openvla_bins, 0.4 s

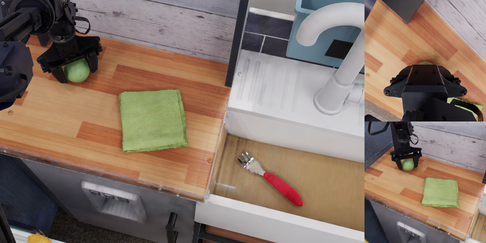R -175 -87 694, -1 44 90, 90 -38 20, 41. Camera 744, 0 -45 -90

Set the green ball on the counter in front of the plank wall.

137 121 103 127 129 130 123
